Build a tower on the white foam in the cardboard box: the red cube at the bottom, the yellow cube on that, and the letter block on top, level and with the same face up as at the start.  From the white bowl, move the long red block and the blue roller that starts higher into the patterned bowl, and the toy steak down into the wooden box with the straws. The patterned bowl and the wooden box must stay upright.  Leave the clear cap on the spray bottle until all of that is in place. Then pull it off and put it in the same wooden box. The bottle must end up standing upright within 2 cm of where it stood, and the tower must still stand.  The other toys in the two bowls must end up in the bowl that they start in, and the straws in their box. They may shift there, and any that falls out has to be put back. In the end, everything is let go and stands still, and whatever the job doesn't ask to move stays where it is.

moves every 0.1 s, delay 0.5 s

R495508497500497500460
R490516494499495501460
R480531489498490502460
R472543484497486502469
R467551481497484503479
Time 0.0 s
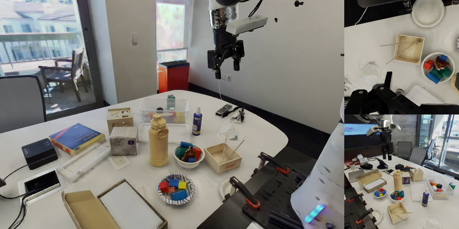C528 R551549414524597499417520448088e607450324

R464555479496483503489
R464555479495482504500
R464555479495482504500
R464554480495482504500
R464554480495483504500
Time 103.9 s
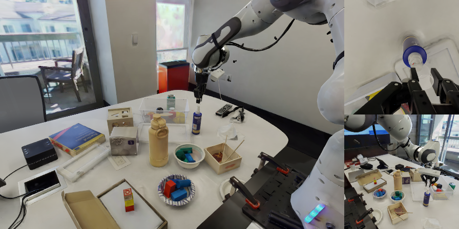C528 R540608490501600501451501413025e591486397

hold
hold
hold
R502497496500497500490
R503494492500495500490
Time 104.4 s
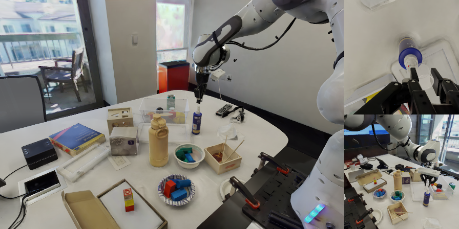C528 R540608489500600500451500413025e591485397

R509501476500492500490
R515508461501490500490
R522518443501486501490
R527525431502483501490
R531527423503481500490
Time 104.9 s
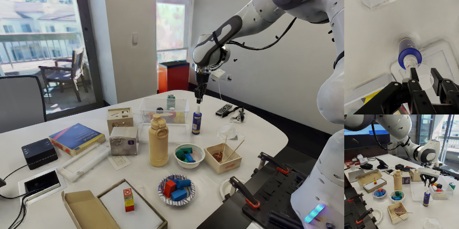C528 R540607488500600499454499411025e592483396

R533527420504480500490
R533525420504479500490
R532523421504479500490
R528520429504481500490
R524518438504482500490
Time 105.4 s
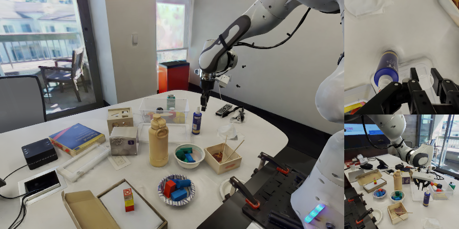C528 R547615469500600496469497405025e596477391

R518518456504486501490
R513519471504489501490
R506520487504493501490
R501522496504496501490
R495518502504497501490
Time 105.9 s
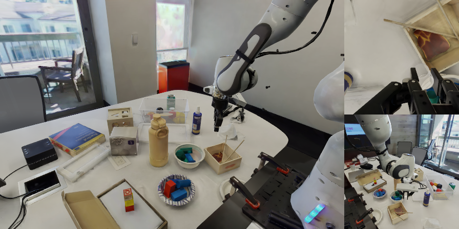C528 R559627437501600496494496400025e599471385

R492514505503499501490
R491510506503500501490
R491507508503500501490
R492506509503500501490
R492506509503501501490
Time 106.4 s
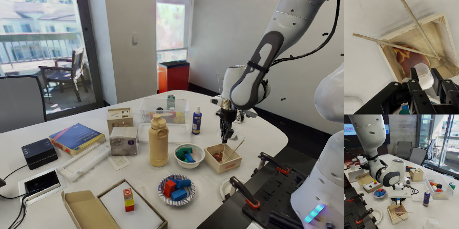C528 R564632430501600498502498400025e599470384

R493506507
R495505505
R497503503
R499501502
hold
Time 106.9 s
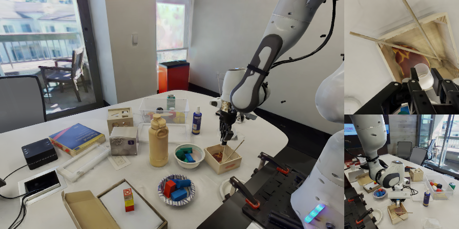C528 R563633430501600499503499400025e597471386

hold
hold
R501498499
R501498499
R501498499
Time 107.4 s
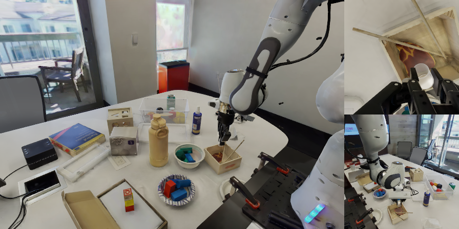C528 R562635431500600500502500400025e596473388

R501498499
R501498499
R501498499
R498507500
R496515500
R494525500
R492533500
R493539501
R494541503
R496537504
R497531504
R498525504
R498521504
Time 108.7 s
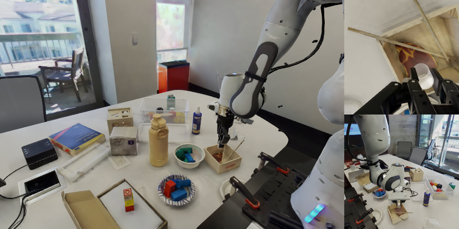C528 R561641430500600500502500400025e593477390

R498516503
R498511502
R498508501
R498506501
R499505502
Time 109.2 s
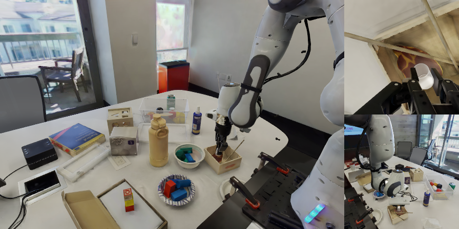C528 R561650430500600500502500400025e589484396

R499505502
R499505502
R499505501
R498504501
R499503500
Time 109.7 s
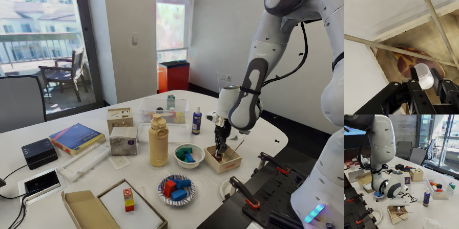C528 R560652430500600500502500400025e588486397

hold
hold
hold
hold
hold
R500499500500500500514
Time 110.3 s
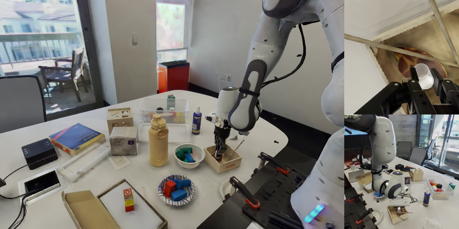C528 R560653431500600500502500400025e587487397

R500499500500500500510
R500499500500500500510
hold
hold
hold
hold
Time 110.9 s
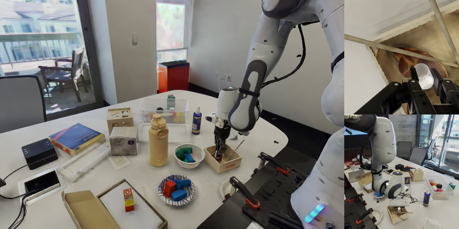C528 R560653431500600500502500400031e587487397

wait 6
R500487500
R500475500
R500452499
R503434495
R507424493
R511422491
R512437488498498498500
R511452486497498498500
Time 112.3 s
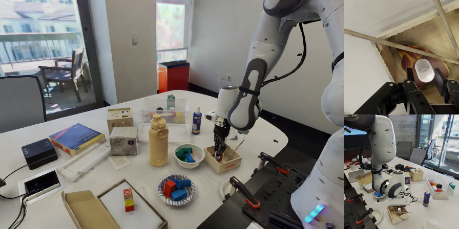C528 R558649432499600501501502400035e589483394

R509472485497498499500
R507487486496498499500
R507496487496498499500
R506499489496498500500
R504499491497499500500
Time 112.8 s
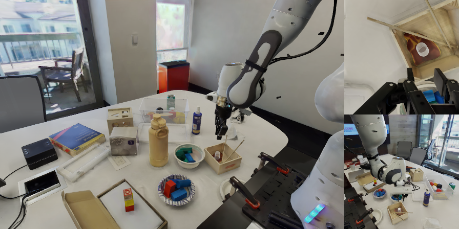C528 R558625434499600503500503400035e598469383

R504499492497499500500
R503499494
R502498496
R501498498
hold
